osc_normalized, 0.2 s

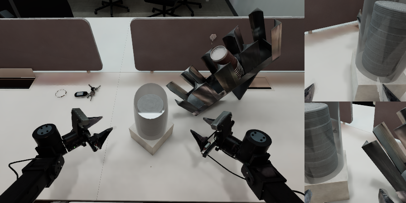R 286 -165 193, 70 69 -20, 69 -72 -4, 73. L 296 186 183, 65 -74 -18, -73 -67 14, 73. Camera -16 -3 733, 61 2 -80, 1 -100 -1

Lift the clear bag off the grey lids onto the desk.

[0.070, 0.215, 0.093, -0.019, 0.003, 0.315, -0.51, 0.084, -0.178, 0.120, 0.058, -0.059, -0.342, -0.51]
